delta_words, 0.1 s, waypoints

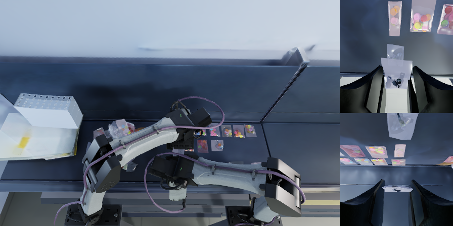R 50 793 283, 1 90 43, -100 1 0, 42. L 52 774 326, -1 94 34, 100 1 0, 50. Camera 898, 2 85 53, 100 -2 0

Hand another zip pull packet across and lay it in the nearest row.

R right 0 cw 1 close 4 L right 2 away 1 tipaway 0 open 14
